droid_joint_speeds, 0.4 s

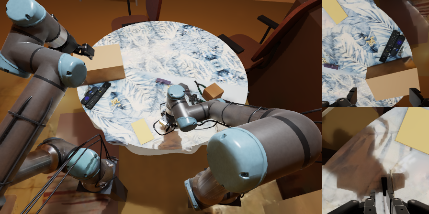R joints 113 -89 137 -138 -90 58, 288 -39 40, 0 0 -100, 57 82 0, 22. L joints 73 -125 111 -103 -82 -16, 376 366 425, 47 0 -88, -2 100 -1, 87. Camera -177 4 952, 54 2 -84, 8 -100 3

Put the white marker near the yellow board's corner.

[-0.02, 0.02, -0.03, 0.01, 0.00, -0.07, 0.75, 0.00, 0.00, 0.00, 0.00, 0.00, 0.00, 0.00]
